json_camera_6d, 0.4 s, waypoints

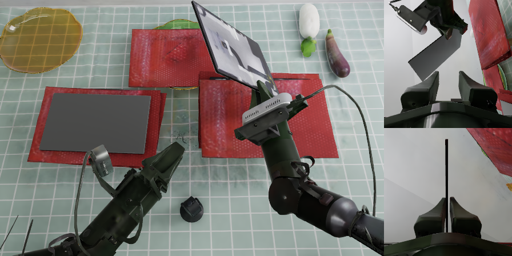R 130 -77 670, -16 -85 49, -73 44 52, 6. L -30 44 601, 61 -69 38, -12 40 91, 30. Camera 813, -2 -45 -89
{"right": {"position": [0.130, -0.077, 0.670], "rotation": [0.665, 0.275, 0.694, -0.729, 0.440, 0.524], "gripper": 0.006}, "left": {"position": [-0.030, 0.044, 0.601], "rotation": [0.783, 0.600, -0.163, -0.118, 0.400, 0.909], "gripper": 0.030}}

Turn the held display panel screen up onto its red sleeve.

{"right": {"position": [0.138, -0.064, 0.658], "rotation": [-0.150, 0.494, 0.857, -0.979, 0.046, -0.199], "gripper": 0.000}, "left": {"position": [-0.045, 0.146, 0.671], "rotation": [0.563, 0.745, -0.358, -0.239, 0.562, 0.792], "gripper": 0.031}}
